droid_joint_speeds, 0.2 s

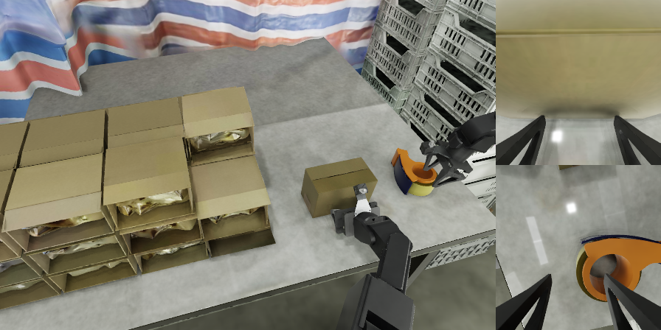R joints -51 34 52 -51 -35 65 48, 510 -262 94, 8 30 -95, 97 -25 0, 61. L joints 21 3 -47 63 22 43 -21, 509 -4 25, 83 -1 -56, -1 -100 -1, 78. Camera 53 410 800, 66 -18 -73, -27 -96 -1

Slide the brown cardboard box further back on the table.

[0.00, 0.00, 0.00, 0.00, 0.00, 0.00, 0.00, 0.38, 0.08, -0.05, -0.18, 0.00, 0.22, 0.11, 0.06, 0.20]
